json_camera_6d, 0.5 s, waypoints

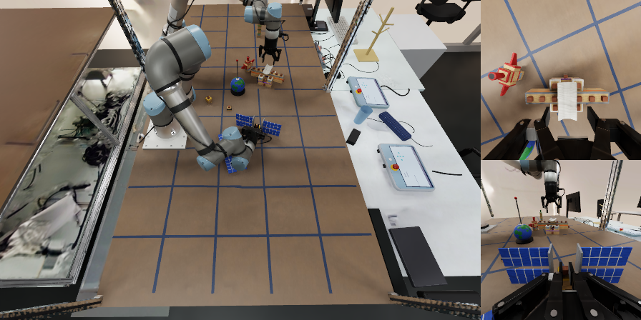R 92 -188 1143, 32 -67 67, 95 28 -16, 13. L 183 -630 1321, 2 49 87, 93 32 -20, 68. Camera 991, -1 -49 -87
{"right": {"position": [0.092, -0.188, 1.143], "rotation": [0.079, -0.686, -0.723, 0.946, 0.281, -0.163], "gripper": 0.013}, "left": {"position": [0.183, -0.630, 1.321], "rotation": [0.375, -0.813, 0.446, 0.927, 0.319, -0.199], "gripper": 0.068}}

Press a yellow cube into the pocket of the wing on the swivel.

{"right": {"position": [0.096, -0.197, 1.158], "rotation": [0.080, -0.684, -0.725, 0.945, 0.284, -0.164], "gripper": 0.000}, "left": {"position": [0.183, -0.631, 1.321], "rotation": [0.375, -0.813, 0.445, 0.927, 0.318, -0.200], "gripper": 0.068}}
